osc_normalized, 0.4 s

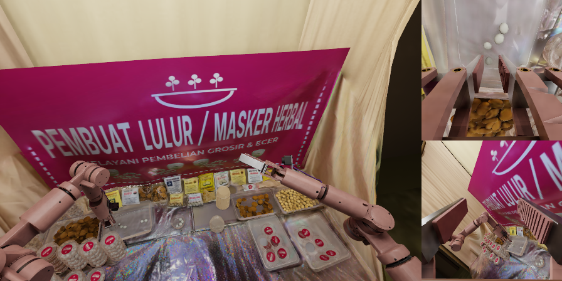R 450 -87 454, 46 88 13, 71 -28 -65, 68. L 477 410 39, -1 0 -100, -93 -38 1, 21. Base. Camera 57 1 833, 77 0 -63, 1 -100 0

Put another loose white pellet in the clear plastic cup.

[0.000, 0.000, 0.000, 0.000, 0.000, 0.000, -0.69, 0.009, 0.021, -0.017, 0.004, -0.001, 0.000, 0.43, 0.000, 0.000, 0.000]
